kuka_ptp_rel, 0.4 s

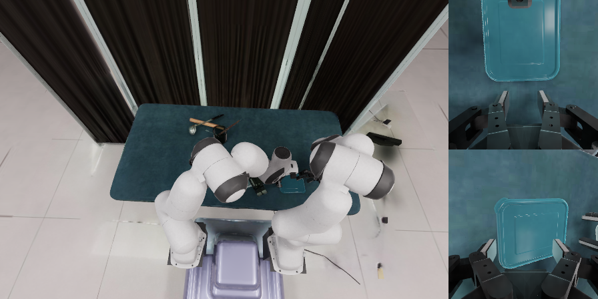R joints -6 5 -24 -153 36 136 70, 318 -365 55, -4 46 -89, -6 89 46, 72. L joints -58 23 1 -130 -11 159 -6, 307 -219 45, 1 -12 -99, -100 -6 0, 38. Camera -193 45 1229, 50 3 -86, 5 -100 -1

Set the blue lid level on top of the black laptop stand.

R: PTP_REL {A1 -0.13, A2 2.38, A3 0.56, A4 0.54, A5 2.42, A6 0.88, A7 -2.18}
R: GRIP(71.8)
L: PTP_REL {A1 0.05, A2 1.78, A3 -0.18, A4 0.76, A5 -0.33, A6 1.02, A7 0.25}
